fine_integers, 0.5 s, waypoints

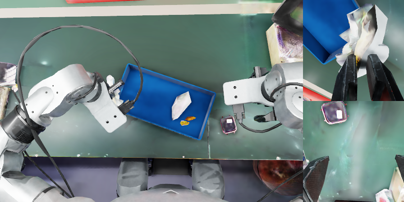R 240 -201 101, -4 0 -100, 100 6 -4, 81. L 246 143 105, 3 -13 -99, -57 81 -13, 9. Camera 148 7 700, 14 6 -99, 1 -100 -6
23957,-20074,10114,-21350,-22581,448,8111,24629,14344,10486,9433,-29761,2148,877

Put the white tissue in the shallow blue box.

23965,-20056,10118,-21336,-22601,450,8220,26360,7944,9131,11856,-27974,2953,0
